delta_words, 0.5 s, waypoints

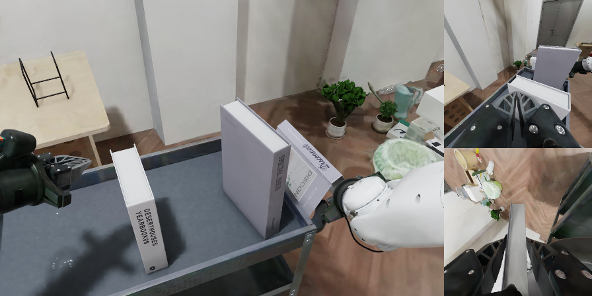R 280 627 533, 11 66 74, -77 52 -36, 29. L -233 423 421, 54 41 74, 81 0 -59, 0. Camera 676, 0 67 74, 100 0 0

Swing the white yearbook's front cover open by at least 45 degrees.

R right 7 up 3 near 9 tipaway 0 open 15 L right 0 cw 1
